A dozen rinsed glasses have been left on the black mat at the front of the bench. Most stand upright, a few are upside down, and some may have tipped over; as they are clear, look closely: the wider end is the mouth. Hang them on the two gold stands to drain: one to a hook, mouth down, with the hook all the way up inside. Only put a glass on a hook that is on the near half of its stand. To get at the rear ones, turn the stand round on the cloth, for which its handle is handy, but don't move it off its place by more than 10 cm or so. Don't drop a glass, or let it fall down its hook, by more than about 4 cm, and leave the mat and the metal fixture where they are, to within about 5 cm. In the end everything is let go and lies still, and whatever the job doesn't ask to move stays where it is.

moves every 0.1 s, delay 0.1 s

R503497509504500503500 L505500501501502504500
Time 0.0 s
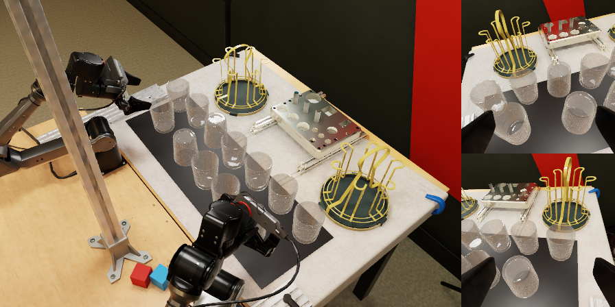C547 R517686376560544567571511430100 L440686478579548538539508408100

R505494519509501506500 L510499503502505508500
R509489542519501513500 L524499509502512517500
R512486561528501520500 L536499515503517523500
R508486572534500526500 L546502523501524524500
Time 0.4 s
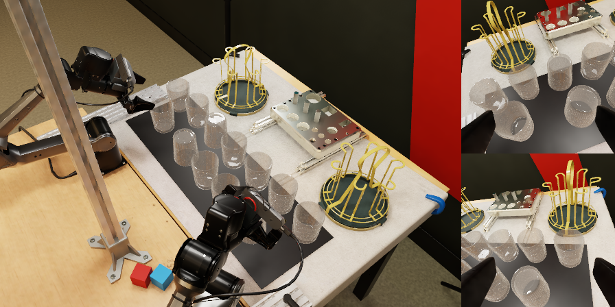C547 R519684383557540571568525431100 L444687480573559535532515407100

R504486574537499529500 L551506529499527521500
R497488568537498532490 L552517539496528517500
R491490563537496533490 L552526545494528513500
R485494555535494535495 L546535547492526508500
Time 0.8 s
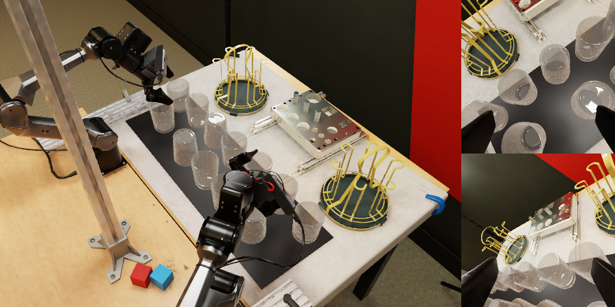C547 R520681406546526585552570451093 L459692491560579513501516401100

R481497549533492537500 L540540547491524504500
R478500538529490535500 L529536538492519500500
R477501530526490532500 L522528530494514497500
R481501519519491525500 L514515517496509497500
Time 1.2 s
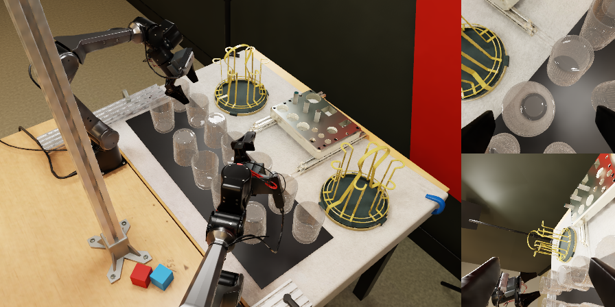C547 R515682422532509594520597484091 L471706505552585490476503403100

R486500512514493518500 L509505509498505497500
R492499507508496510500 L506499504499503497500
R496500504504498505500 L504497501499502497500
R499501502 L504497500
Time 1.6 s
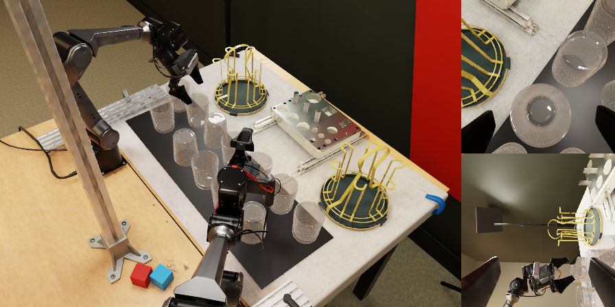C547 R511682426524500597501600500091 L473709509552584486472501404100

R499502501 L503498500
R499502501 L503498500
R499503501 L502498500
R500502501
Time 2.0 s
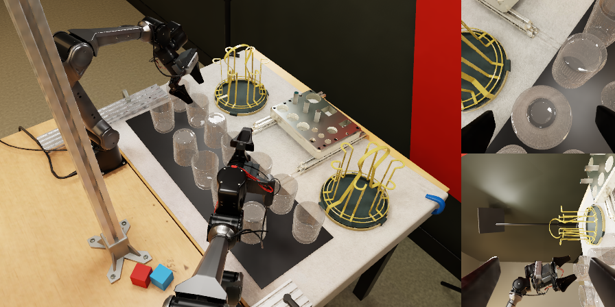C547 R510682426524499597499600501091 L474709509554583485471501404100

hold
hold
hold
hold
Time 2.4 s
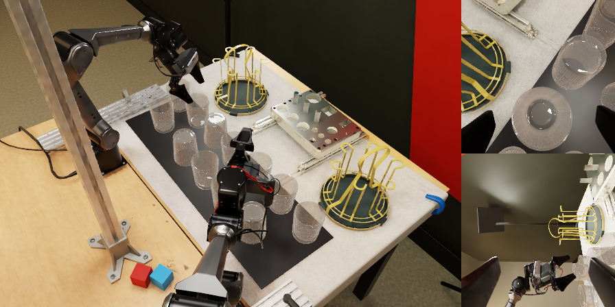C547 R510682426524499597499600501091 L474709509554583484471501404100

L500507500
L500514501
L501531501
L500546501
L499549501
L499545501
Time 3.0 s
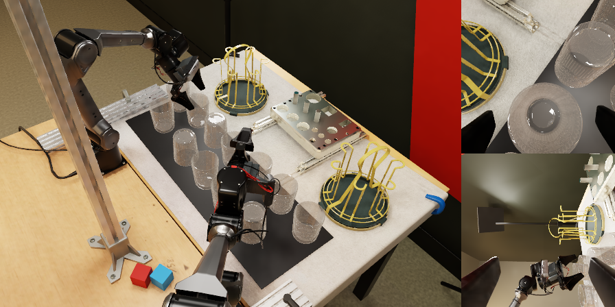C547 R510682426524499597500600501091 L474718509554583484471501404100

L500528501
L500514500
L499506499500499500460
L497505497500499501460
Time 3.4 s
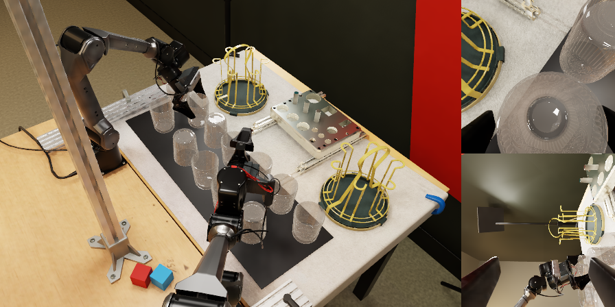C547 R510682426524499597500600501091 L475726510555582485470503405085

L497504497499499501460
L497502497499499501460
L497484497499499501460
L498466498499499501460
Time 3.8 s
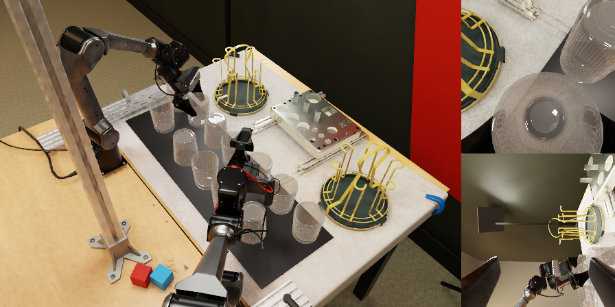C547 R510682426524499597500600501091 L475726510555582485470502405075

L499441500
L504420505
L510418503502496498490
L512426498500493497490
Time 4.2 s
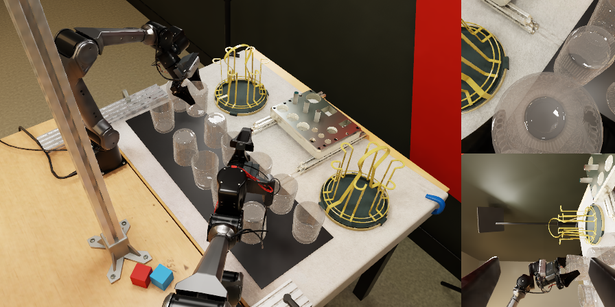C547 R510682426524499597500600501091 L475707511554583484471500404075

L527453491496485495490
L541475486492478492490
L555491479486472487490
L563497474482469482490
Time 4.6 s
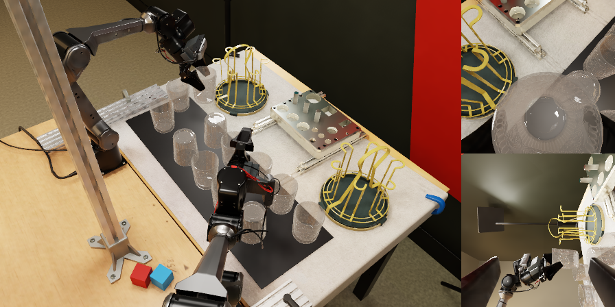C547 R510682426524499597500600501091 L484698507559580488488494401075

L562493464476470478490
L559485457472471475490
L550477447466475474490
L542477439460479474490
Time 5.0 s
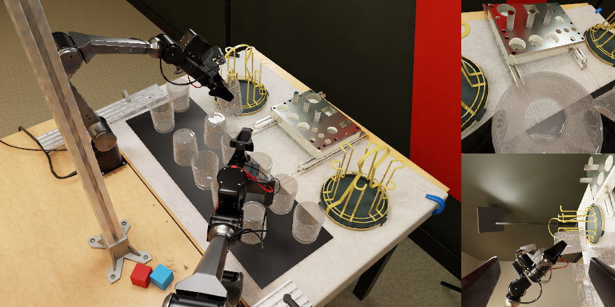C547 R510682426524499597500600501091 L502700494576564491518466408075

L528470432453485474490
L520459429450488472490
L506453428446495474490
L496451430445499476490
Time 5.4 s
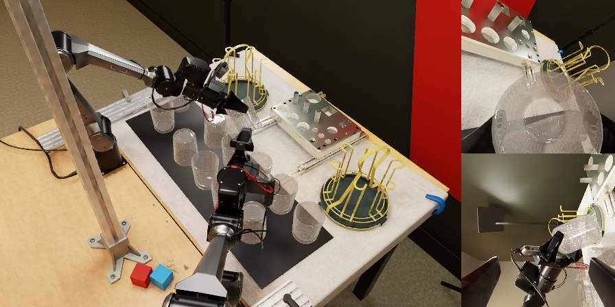C547 R510682426524499597500600501091 L510698471590539480521421443075

L489451444453502480490
L487454456461504483490
L491461475475502486490
L494468488485501489490
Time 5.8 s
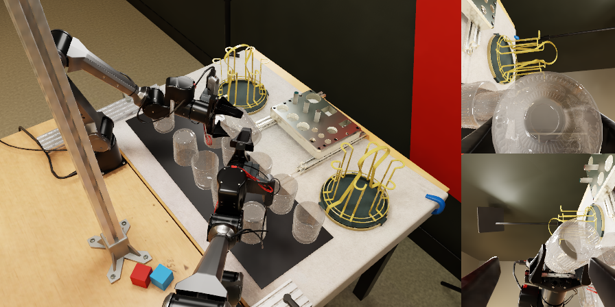C547 R510682426524499597500600501091 L507691452593512466509401490075

L498474496494499492490
L500478499498499493490
L501479500499499493490
L501480500500499493490
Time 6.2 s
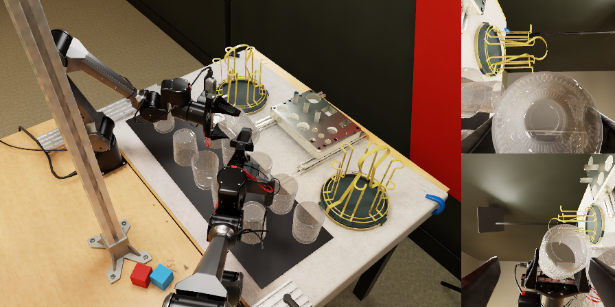C547 R510682426524499597500600501091 L506689450593507464507400498075

L501480501500498493490
L501481501500498493490
L501483501500499494490
L501487500500499496490
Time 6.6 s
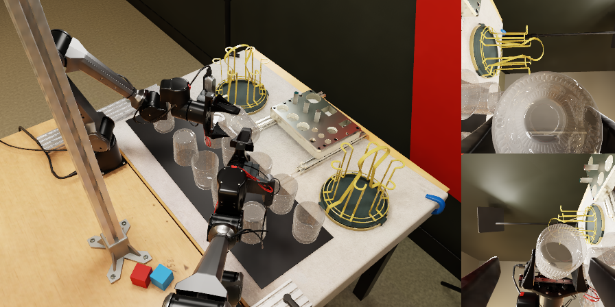C547 R510682426524499597500600501091 L506686450594504465504400499075

L501491500
L501495500
L501498500
hold
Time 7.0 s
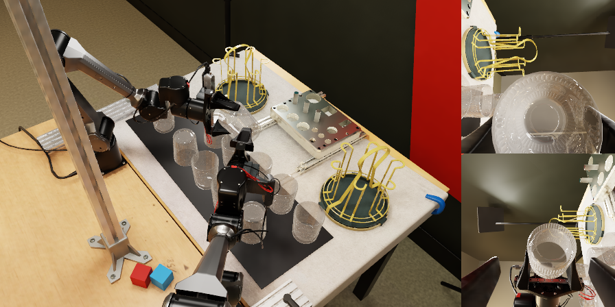C547 R510682426524499597500600501091 L506684450594502466501400499075

hold
R500501506
R500502512500502500500
R501502526500504500500
R503499539502506500500
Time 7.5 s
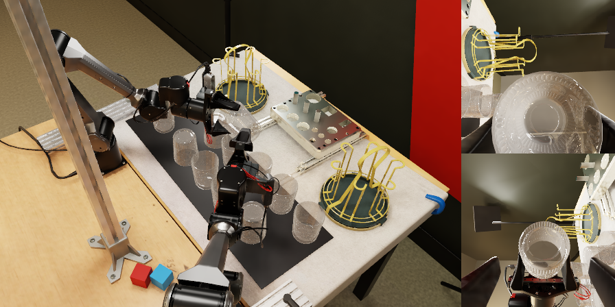C547 R509685429523501597499600499091 L506684450594501466501400499075

R507495536503506499500
R508494528503505499500
R506492516503504500500
R505493508502503500500
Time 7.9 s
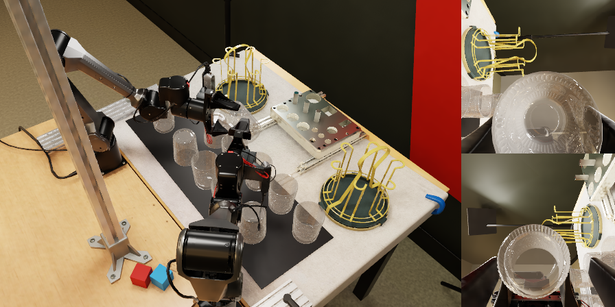C547 R510687440525502597500600498091 L506684450594501466501400499075

R504494503502503500460
R504494501502502500460
R504497501501502500460
R503500501500502500460 L500498500
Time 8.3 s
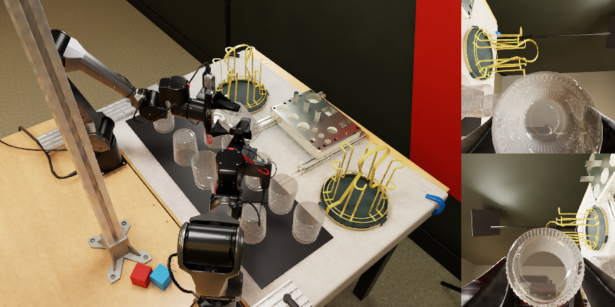C547 R510685441526500596500600500069 L506684450594502466502400498075

R502500501500502500460 L499498500500501499525
R502500500500502500460 L499498500500501499525
R504500497 L491499506500500500520
R505497494 L482504511
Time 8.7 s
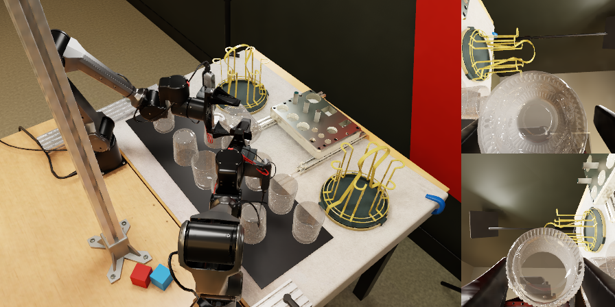C547 R511686441527501596500600499069 L506682450594500466500400499098

R516496492497502496490 L472508524503498503500
R527498490493504492490 L466513535507495504500
R545497504480507480490 L472524552518487510500
R556493520470509471490 L480534563527480516500
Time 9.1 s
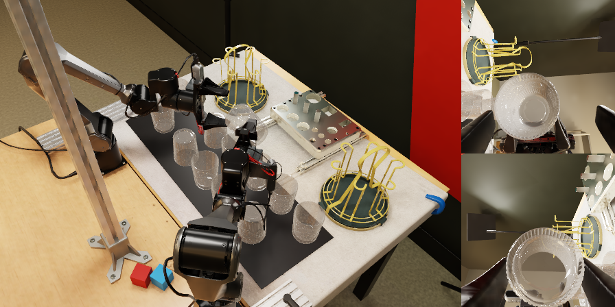C547 R517687439532506595504600492069 L498680459596500471498400495100

R562479523465506467490 L479548569534476526500
R565474519463503466490 L474552572537475531500
R565475505460500469490 L462551570538478536500
R564476494458498472490 L452551566536481540500
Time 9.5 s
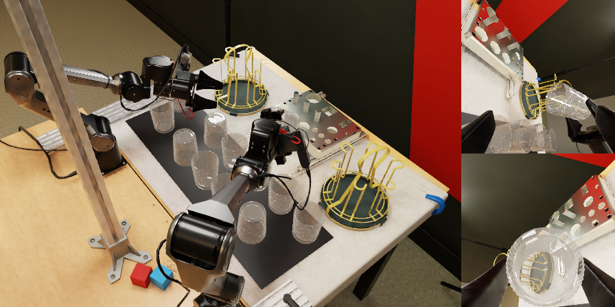C547 R542683445548535581537575445069 L490690485596529505528414457100

R560474480457494476490 L438548555533487545500
R556472470457492479490 L429546546530490548500
R545471462461490485490 L421542532524496550500
R535472459465489489490 L417539522519499551500
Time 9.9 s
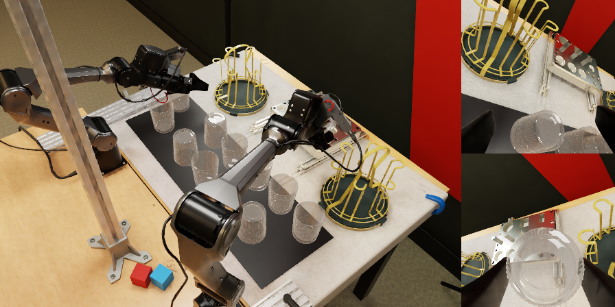C547 R560678439554557562552534422069 L473699501576556532562451439100

R522476466474490493490 L425533510512502545500
R513480473482491496490 L435528501506504539500
R505485485491494498490 L455522495501504527500
R501488494498496499490 L470517494499503518500
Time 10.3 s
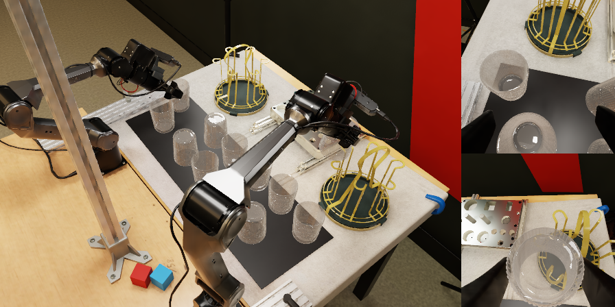C547 R568673428553571546562505421069 L452705507547576545574493434100

R499489499502498499490 L483514494497501511500
R499488501503498499490 L489512495497500507500
R500488501504499499490 L492511495497500505500
R500488502504499499490 L493511495496500505500
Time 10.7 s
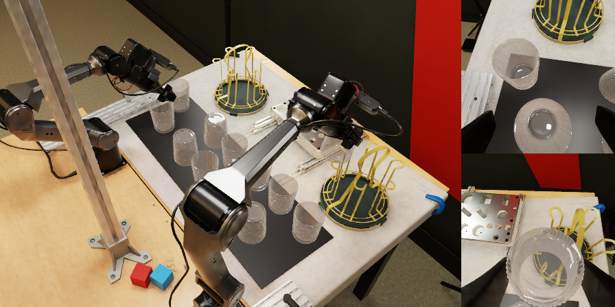C547 R568673426552573544563502423069 L448706506541579545573500432100

R500489501504499499490 L493512495496500505500
R500490501503500499490 L493512495496500505500
R500492500 L494510496497500504500
R500494500 L496508497498500503500
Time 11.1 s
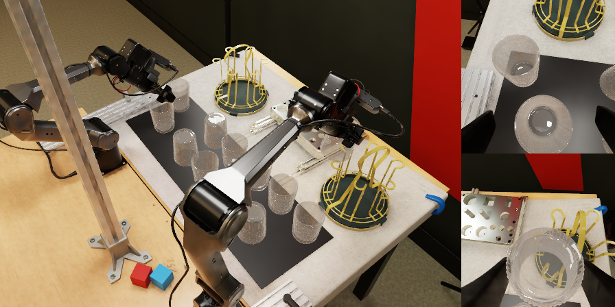C547 R568672427551572546564504423069 L447706506540580544573501432100

R500496500 L498506498
L498505498
L499503499
L500502499
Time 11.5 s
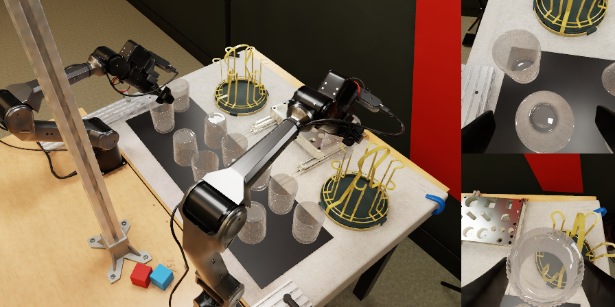C547 R568671427552572547564504423069 L446708505538582543574501432100

hold
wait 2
R500505500 L499503500
R500511500 L499507499
R499529498 L498522497
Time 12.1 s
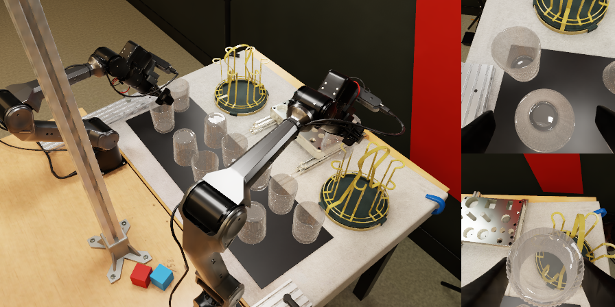C547 R568670427553570548564504423069 L446709504537583542574501432100

R499547496 L498535497
R500557496 L500540499
R502558498 L502538502
R503555499 L503525504
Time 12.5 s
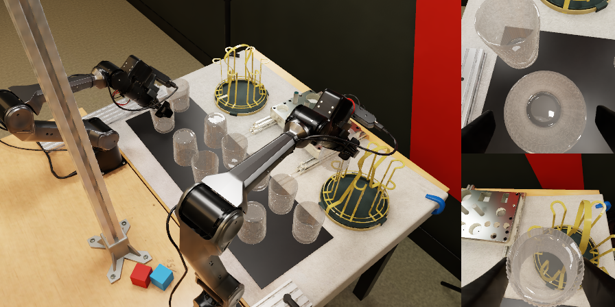C547 R568685426553571547563504423069 L444723503537583542574501432100

R503554500 L504515504
R502550500 L504506503
R500545500 L503502503
R499535500 L502500502500500499460
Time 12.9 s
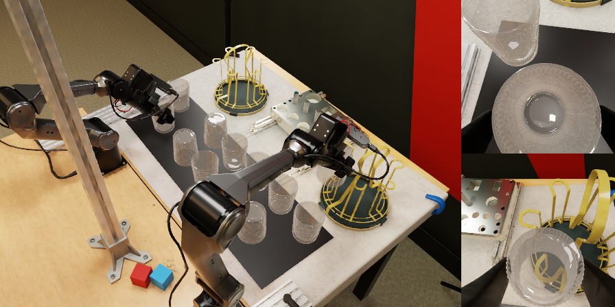C547 R569699426553570547563504423069 L445727504538582543574501432100

R499528500 L502500502500500499460
R499520499 L502498502500500499460
R499515499 L501496502501500500460
R498512498498499502514 L503479501500500498460
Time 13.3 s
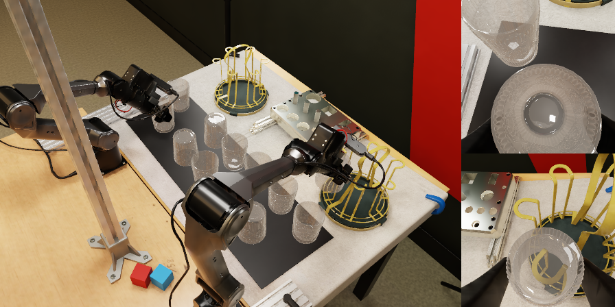C547 R569703426554570548563505423069 L445727504538582543574501432076

R497511498498499502511 L505462501500500497460
R494503494497499502508 L521446495498499485490
R490495490497499502500 L539433490497497472490
R482481485498500502500 L552427479492498461490
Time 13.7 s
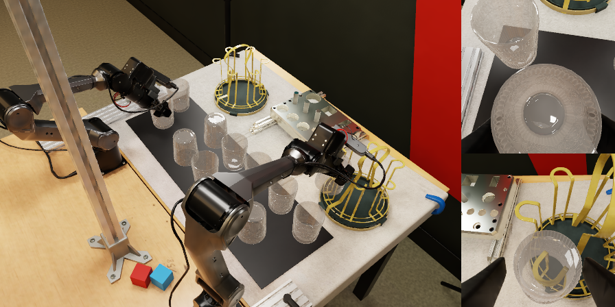C547 R569702426554569549564505423079 L448716502543580541575493434076

R476471483500501503500 L556424470487500456490
R467474494509503506500 L556425464482502455490
R460482506518505508500 L555425461479505456490
R449494517529506513500 L558432461477507459490
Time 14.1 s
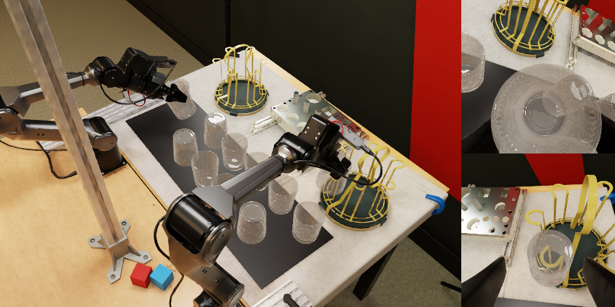C547 R563689423555564553562512422079 L463701493570565530567457439076

R442503523536506518500 L561437462476510462490
R438505521541505523512 L565449461475512466490
R436502517543502526512 L568461460474514469490
R434500507542499530506 L564471453473515473490
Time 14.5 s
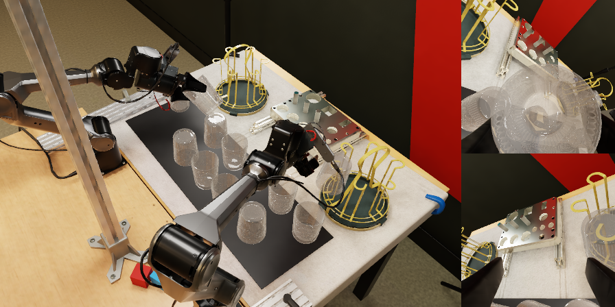C547 R544686431550545574551554433087 L482687481591541509540422453076

R433499500542496533500 L558478448472517475490
R436500492539492536500 L546482442471519478490
R439501485536490536500 L537481440471520479490
R452502483527489531500 L524481447476518482490
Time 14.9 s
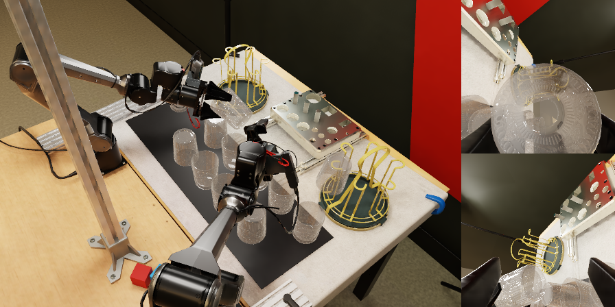C547 R520682431534513593522595479090 L502688462596519481516403482076

R463504483520490526500 L515482455481515485490
R477507488511493517500 L507482470488510488490
R486510493504496510500 L504482481493507491490
R493512497499498504500 L501482490496504493490
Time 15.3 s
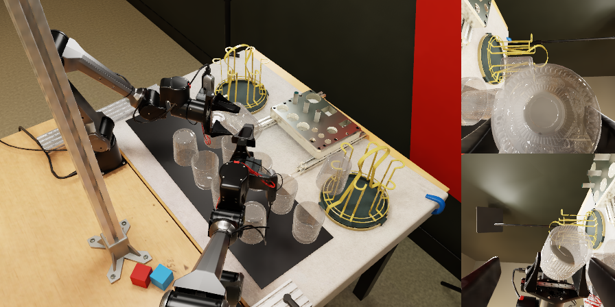C547 R511680427524498597501600502090 L506688452595507469506400497076

R497514498497499502500 L501483494498503494490
R498515498496499501500 L500484495499503494490
R498515499496500501500 L500484495499503495490
R499515499496500500500 L500484495499502495490
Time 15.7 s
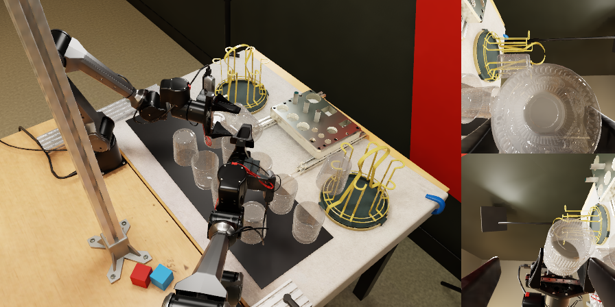C547 R510680427523498597500600503090 L506687451594506468506400498076

R499513499496500500500 L500484496500502495490
R499510500 L500485497500502495490
R500506501 L501487498500501495490
R500505501 L501489498500501496490
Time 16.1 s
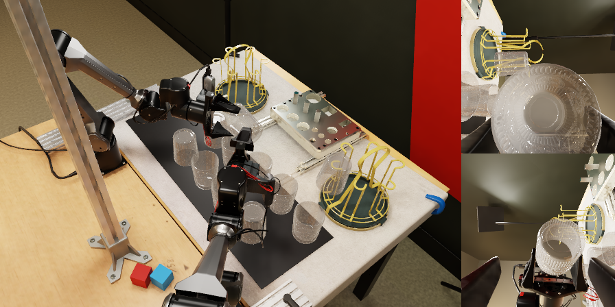C547 R510682426523499597500600501090 L506686450594503466503400499076

R500503500 L501493499
R500502500 L500497500
hold
hold
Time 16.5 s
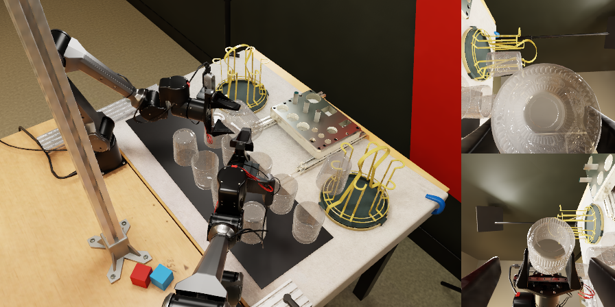C547 R510682426523500597500600500090 L506684450594501466501400499076

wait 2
R501501506
R501501513501501500500
R503500528501503500500
R506495541503504500500
